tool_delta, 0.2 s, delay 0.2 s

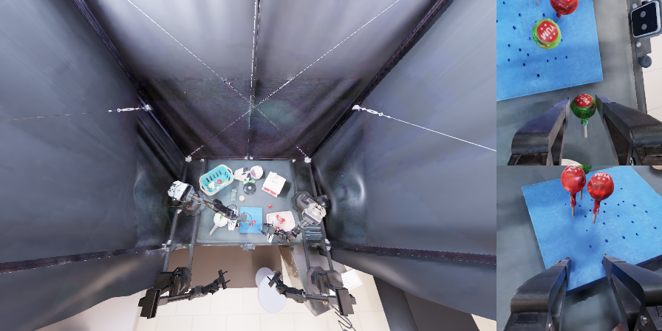R 134 1217 59, -82 45 34, 37 -3 93, 31. L -46 1174 76, 38 87 -32, -12 -30 -95, 27. Camera 1246, 3 90 44, 100 -3 0

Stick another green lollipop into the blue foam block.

R497493497502499500499 L521505491500540497482
